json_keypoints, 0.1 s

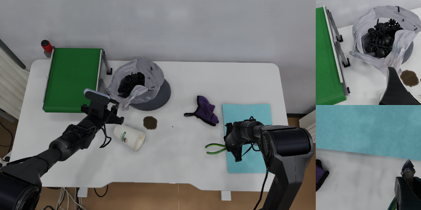R 273 -280 87, -3 -1 -100, -99 -15 3, 11. L 382 161 264, 70 -27 -66, -34 -94 2, 35. Camera 43 -4 1116, 37 0 -93, 0 -100 -1
{"right": {"points": [276.7, -279.5, 206.5, 288.6, -278.2, 86.1, 257.8, -282.7, 87.0]}, "left": {"points": [298.2, 193.9, 343.4, 373.0, 135.4, 265.0, 391.9, 186.9, 263.8]}}

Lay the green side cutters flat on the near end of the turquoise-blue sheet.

{"right": {"points": [267.0, -319.6, 201.4, 274.3, -320.0, 81.2, 254.3, -320.6, 81.7]}, "left": {"points": [298.3, 193.8, 343.5, 373.0, 135.0, 265.2, 392.1, 187.3, 263.9]}}
